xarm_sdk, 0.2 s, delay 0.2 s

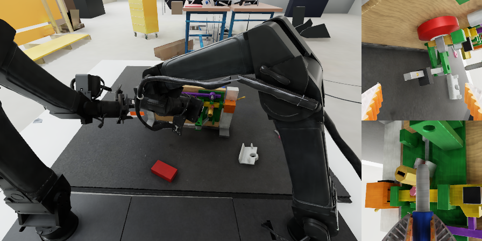R 327 -54 167, 66 -56 -51, 64 77 -1, 15. L 350 145 136, 43 -84 -33, -30 -48 83, 59. Camera -123 -2 487, 76 2 -65, 2 -100 0
right.set_servo_cartesian([326.9, -53.8, 166.7, -178.5, 59.6, 141.6])
right.set_gripper_position(137)
left.set_servo_cartesian([349.6, 145.0, 136.3, 111.6, -27.4, 17.0])
left.set_gripper_position(559)

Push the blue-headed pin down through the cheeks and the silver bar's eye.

right.set_servo_cartesian([338.9, -52.7, 153.4, -181.2, 58.0, 139.6])
right.set_gripper_position(0)
left.set_servo_cartesian([349.6, 144.9, 136.4, 111.6, -27.5, 16.9])
left.set_gripper_position(566)
